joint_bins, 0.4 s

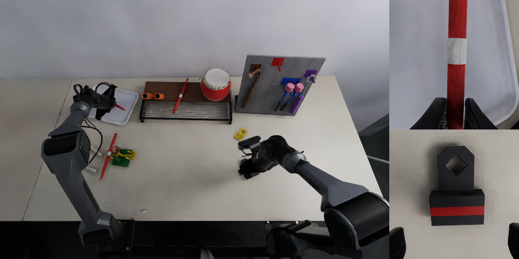R joints 23 90 -45 1 51 -3, 226 -211 73, -1 0 -100, 42 -91 -1, 82. L joints 14 127 -93 -15 32 -38, 529 405 70, 50 0 -87, 77 -46 44, 12. Camera 0 0 850, 45 3 -89, 2 -100 -2

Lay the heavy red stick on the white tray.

128 128 128 128 128 128 220 128 145 132 118 107 134 0
